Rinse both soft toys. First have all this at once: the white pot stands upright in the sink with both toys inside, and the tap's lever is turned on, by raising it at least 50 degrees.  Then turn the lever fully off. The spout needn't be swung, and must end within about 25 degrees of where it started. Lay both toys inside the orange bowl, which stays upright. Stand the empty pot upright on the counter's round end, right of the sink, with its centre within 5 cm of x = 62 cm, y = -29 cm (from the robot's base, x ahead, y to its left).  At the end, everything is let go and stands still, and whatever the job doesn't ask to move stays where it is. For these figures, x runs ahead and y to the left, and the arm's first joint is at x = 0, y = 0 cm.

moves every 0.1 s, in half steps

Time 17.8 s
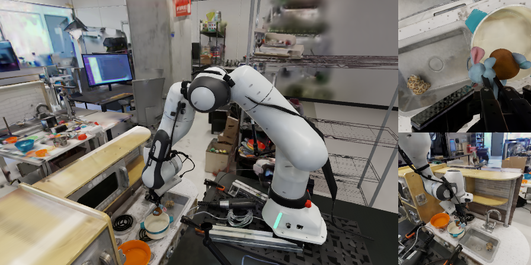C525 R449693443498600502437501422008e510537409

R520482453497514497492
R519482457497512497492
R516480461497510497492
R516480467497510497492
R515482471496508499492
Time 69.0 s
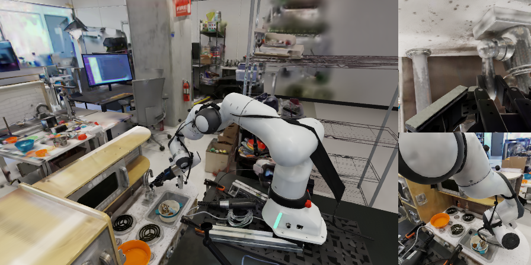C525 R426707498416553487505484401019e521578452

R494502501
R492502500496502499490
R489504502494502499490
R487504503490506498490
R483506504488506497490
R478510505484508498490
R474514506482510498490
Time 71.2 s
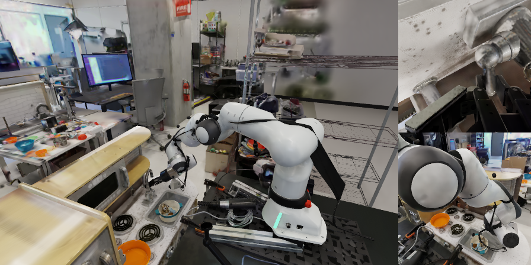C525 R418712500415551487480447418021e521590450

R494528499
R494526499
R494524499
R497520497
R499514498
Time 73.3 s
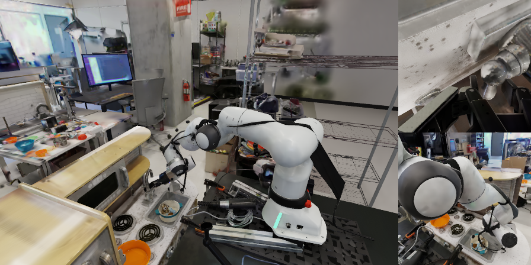C525 R417716499417554487478447418037e521595448

R502490507
R501490506
R501490506
R501490506
R501490504
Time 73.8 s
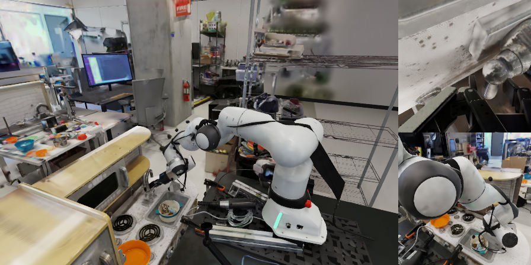C525 R418716500417554487479448417039e521595448

R499490504
R500492502
R501492502
R507490504
R512488503
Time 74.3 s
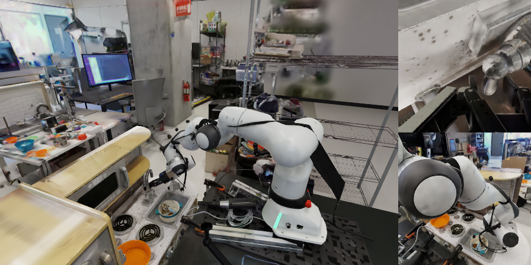C525 R417715500416553487480448417039e521594449

R520484503
R524482502
R531476501
R534470502
R543464502
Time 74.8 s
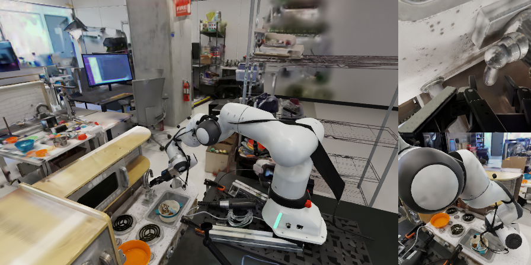C525 R421712502416553487480448417039e522589451

R549460504
R557456502
R564454497
R551466492
R534476488
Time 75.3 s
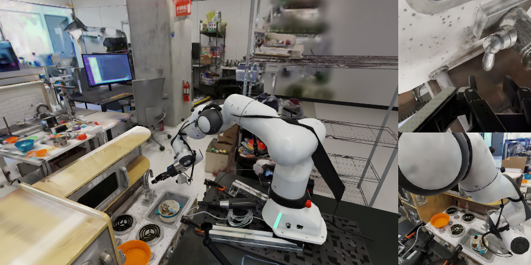C525 R429706505416553487480448417039e524580455

R518486484
R508492483
R504496484
R503496488
R500496490
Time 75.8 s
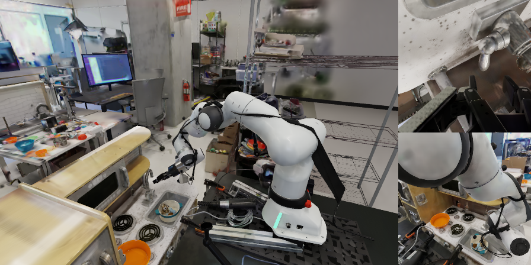C525 R431705504416553487480447418039e524576455

R498496493
R497498495
hold
hold
hold
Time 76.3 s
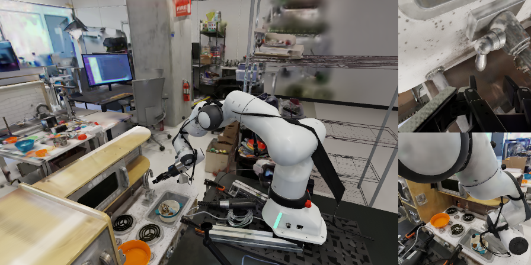C525 R431704503416553487479447418039e524575455

hold
R499502504
R499502504
R499502504
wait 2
R500504502e500502500
R503506495499498496500e498500500
R510510486496496491500e497496497
R516516475492494484500e495492495
R524520461487492476500e494486492
R531522448483490469500e490480489
R539522441480488464500e489472487
R546520437481488458500e487466485
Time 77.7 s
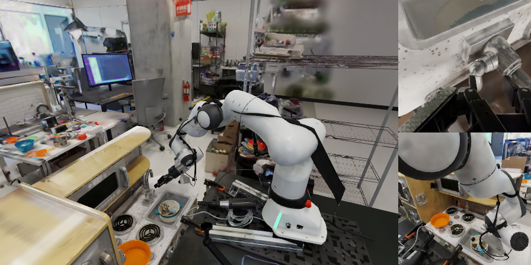C525 R435709496425562478476444421039e523574454

R554518439482490455500e486460482
R562516439483492451500e486456480
R567512442486492447500e486452480
R571510445488494446500e487450478
R573504452493496445500e487448476
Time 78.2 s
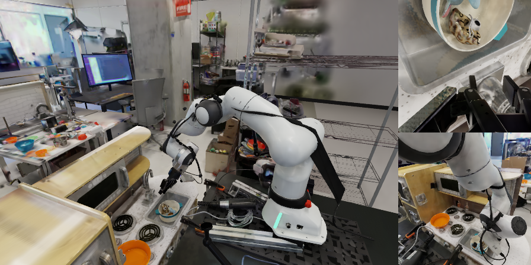C525 R445713487447579468465446424039e521569451

R572500458497498444500e488448474
R571494464503500445500e488446474
R567490469507502446500e488446472
R562484474512502449500e489446470
R555480478515504454500e491446471
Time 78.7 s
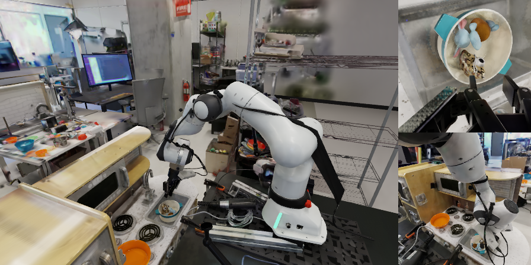C525 R455713482474592470451461422039e519562447

R548476481518504459500e493446471
R541474483521504464500e494448472
R535472484522504468500e494450472
R527470482523504473500e496450472
R521468480524504479500e498452473
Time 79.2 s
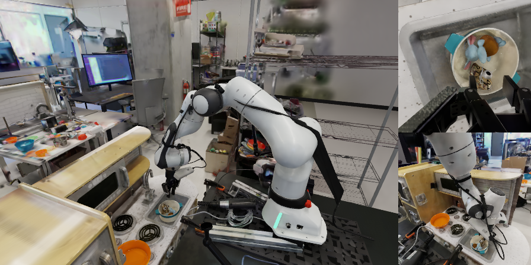C525 R459710479493598483445482418039e517555443

R517468479523504483500e498454475
R513468479520504486500e500458475
R510470478519504490500e501462478
R507472479516504492500e501466480
R507476481514502493500e502470482
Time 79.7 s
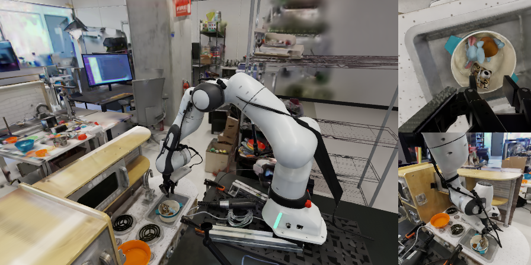C525 R459705476499600495444495417039e517550439

R509480482512502495500e501474486
R508482485509502496500e503478488
R511486490507502498500e502482490
R510490494505502497500e501486494
R511492498
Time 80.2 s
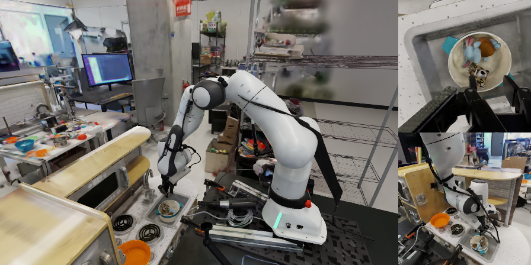C525 R458704474499600498444498417039e517547438

R510494500
R510496500
R510496500
R508496500
R508496502
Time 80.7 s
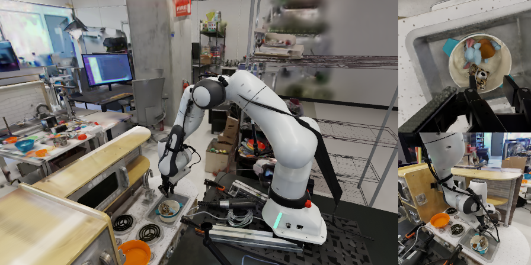C525 R459703473500600499444499417039e517547438

R505496503
R503498505
hold
hold
hold
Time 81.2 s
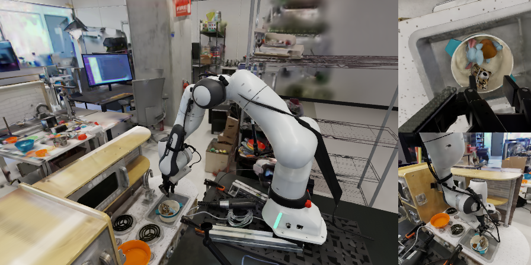C525 R460703474500600500443500418039e517546438

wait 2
R500532500500500500493
R500562500500500500493
R500588502
R495610505
R487618509
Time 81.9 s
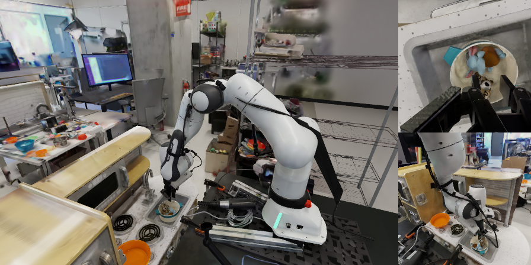C525 R462711472501600499444500417031e515552438

R483596510
R481586512
R481576512
R481568512
R483562512
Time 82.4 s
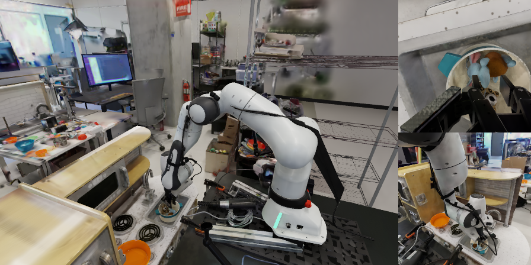C525 R462723472501600499444500417031e513563440

R483558510
R485552511
R486546509
R486540509
R487538509
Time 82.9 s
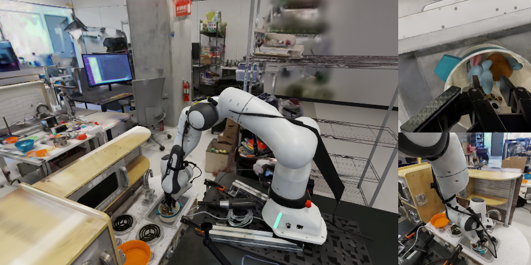C525 R461728473501600499444500417031e513568440

R488538507
R488540507
R490534508
R490530508
R490524506
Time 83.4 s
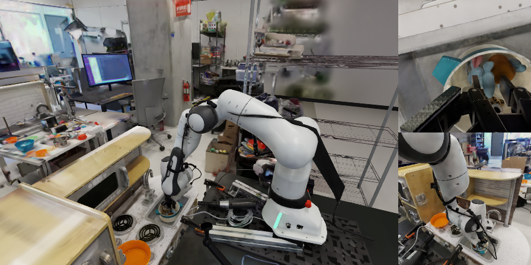C525 R461731473501600499444500417031e512571440

R490522506
R490520506
R490520506
R493520504
R495514503
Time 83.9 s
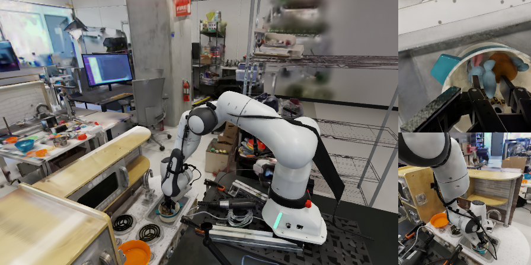C525 R460733473501600500444500417031e512573440

R495508503
R498502501
hold
hold
hold
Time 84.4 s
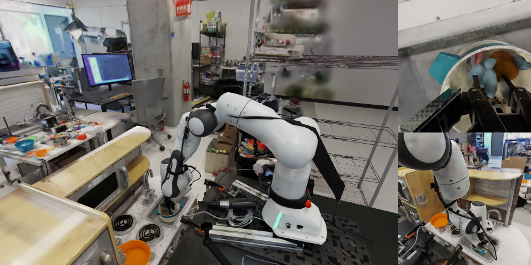C525 R459734474500600500444500417031e512574440

R502498499
R502498499
R502498499
R502498499
R502498499
R502498499
R502498499500502500468
R502498499500502500468
R502498499500500500472
R502498499500500500482
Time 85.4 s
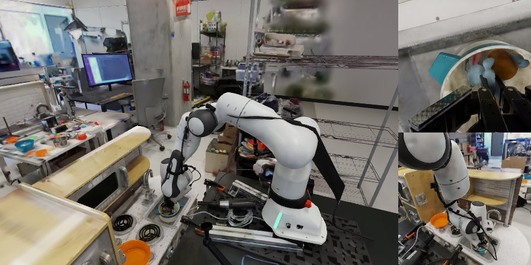C525 R459734474500600500443500418012e512574440

R502498499500500500488
R502498499500500500489
R502498499500500500490
R502498499500500500490
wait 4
R500476498500516500491
R500456498500532500491
R498434500500540500491
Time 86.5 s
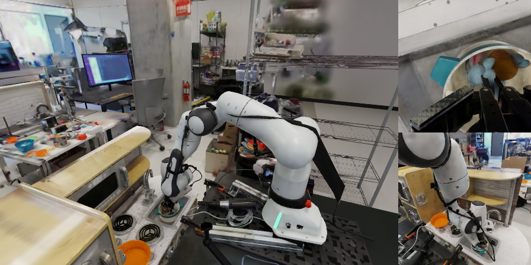C525 R460732474500600500436500423010e512572440

R499418498500542498491
R499390494500528498491
R503366488499516498490
R498364456499506496491
R496368425497502495491
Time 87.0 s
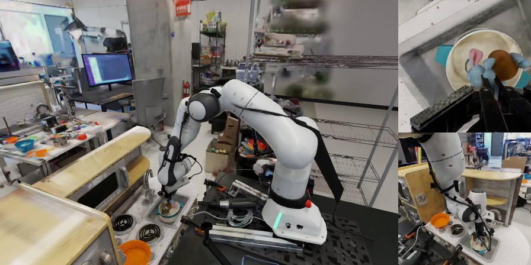C525 R457713473498600501426499433010e512556436

R493400402498500493491
R491432391498498493491
R491456393498498493491
R489470401499498494491
R485474408
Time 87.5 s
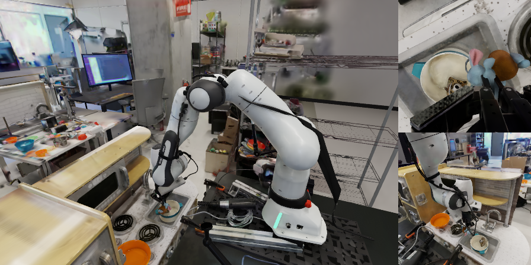C525 R453702454499600500427499432010e512544425

R480474413499498496491
R478474412
R476474412499496498491
R476474412
R475476409
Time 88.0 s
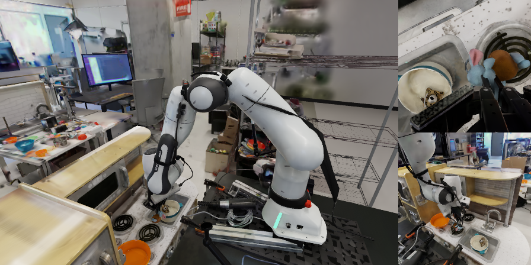C525 R449699437499600500428499431010e510540415

R473478407
R473480407501498496491
R473484407
R473486409
R472488411
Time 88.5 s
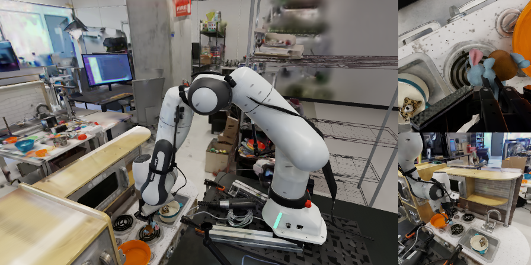C525 R444696418499600500429499430010e509539404

R470490412
R465492413499498496491
R464494417
R469496441
R471498450
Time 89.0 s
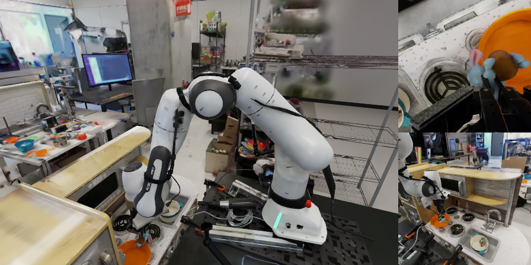C525 R440695402499600500430499429010e508538396

R473500458
R472502462
R474504465
R475506467
R477508474
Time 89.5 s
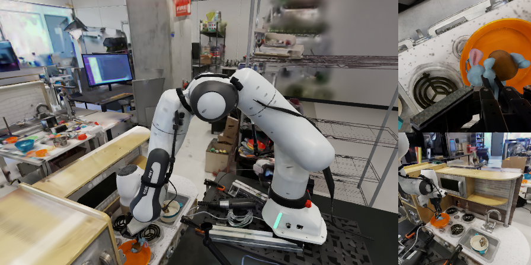C525 R438694396499600500429499429010e508538392

R478510478
R480510481
R478512480
R478512480
R481514485
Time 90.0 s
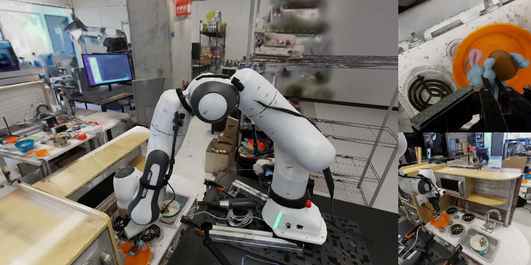C525 R437693392499600500429499429009e508538391

R482514489
R484514496
R484514498
R484514498
R484514496
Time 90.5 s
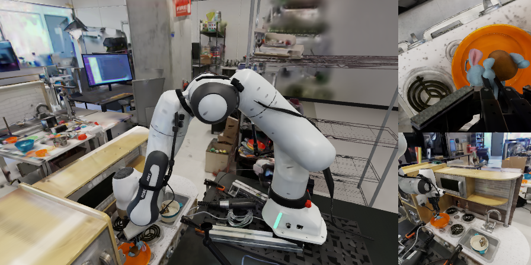C525 R436694392500600500429500429009e508539390

R484512496
R486508497
R492504498
R496500499
hold
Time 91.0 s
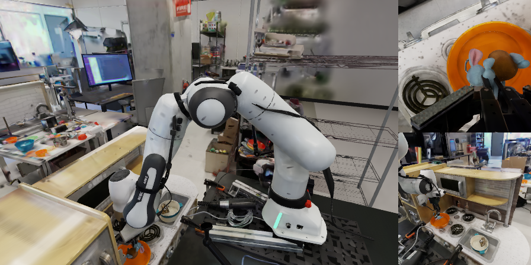C525 R434696391501600500429500429009e507542390

hold
R504498501
R504498501
R504498501
R504498501
R504498501
R504498501
R504498501
R504524499
R504544499
R504556499
R497562497
R486558497
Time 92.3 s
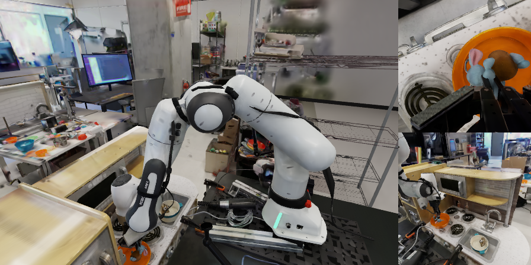C525 R437701392503600501429503429009e506545389

R481552495499498506491
R479542495499498506491
R479536493499498506491
R479530493499498506491
R479526493499498506491
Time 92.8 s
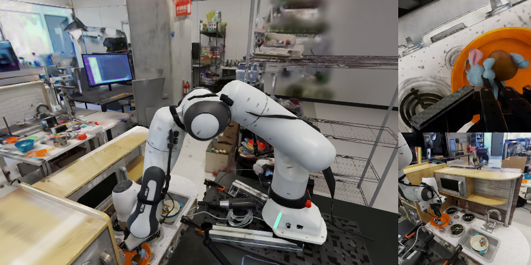C525 R437707392503600501430503429009e504550389

R479526493498500508491
R481528493498500508491
R483526492499500506491
R483522492
R483516492
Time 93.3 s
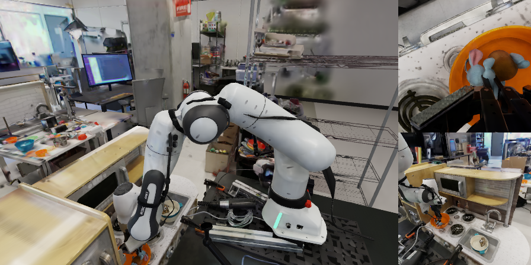C525 R437710392503600501430503429009e503552389

R483514492499500506514
R485512492499500506513
R485510492499500506513
R487510493497500503510
R491508494
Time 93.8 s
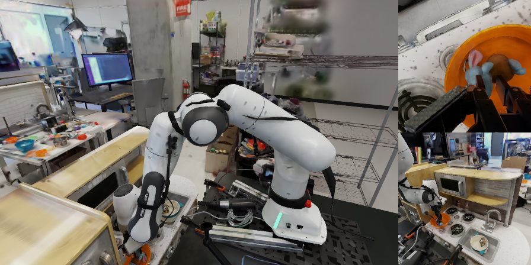C525 R435711391501600501430501429022e502554389

R495504497
hold
hold
hold
hold
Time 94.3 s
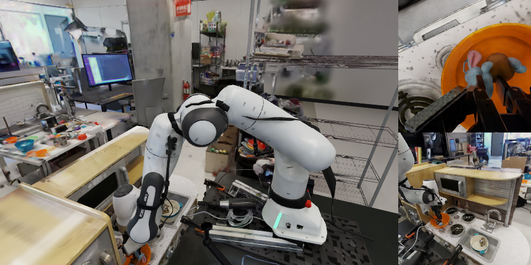C525 R435712391501600500429500429021e502555390

hold
hold
hold
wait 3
R503466511
R505432522502496500500
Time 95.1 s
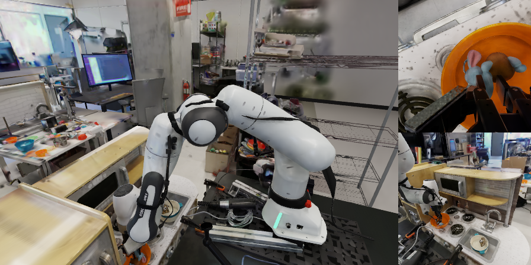C525 R434711391500600500429500429021e502554391

R513432550
R526440578504494499500
R538456598507494498500
R538472579507494498500
R537482577506494499540
